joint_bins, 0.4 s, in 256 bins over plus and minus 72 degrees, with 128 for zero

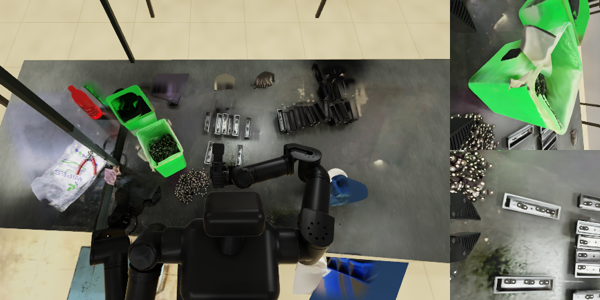R joints -70 -25 99 -124 -130 -16 -87, 333 36 79, 33 6 -94, -1 -100 -7, 17. L joints 61 10 49 -154 30 36 -33, 268 343 137, 79 -22 -58, -28 -96 -1, 108. Camera 0 27 1201, 37 -2 -93, -2 -100 2

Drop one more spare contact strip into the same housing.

120 118 137 114 116 129 134 62 128 128 128 128 128 128 128 255
